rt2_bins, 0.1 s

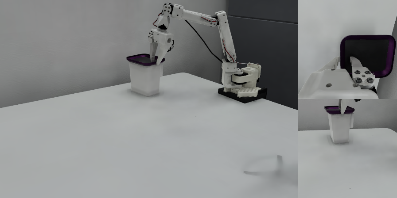R 203 -157 117, 15 -13 -98, 15 -98 15, 19. Camera 738 603 340, -52 -77 -35, -83 56 0

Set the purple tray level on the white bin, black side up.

0 128 131 140 122 120 129 195
